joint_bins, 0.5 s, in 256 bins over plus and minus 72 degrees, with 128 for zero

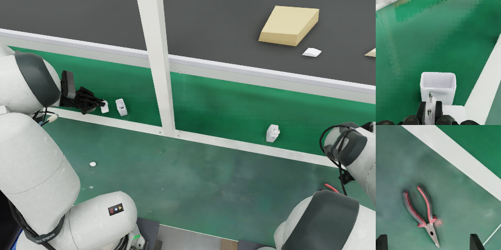R joints -61 -22 35 -160 4 146 -68, 330 -481 174, 0 -19 -98, 59 -79 16, 89. L joints 34 30 11 -118 -60 111 144, 481 486 85, 38 -69 -62, -86 -50 4, 14. Camera 5 15 950, 46 9 -89, 20 -98 0

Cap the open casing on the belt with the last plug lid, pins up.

128 128 128 128 128 128 128 253 128 128 128 128 128 128 128 1
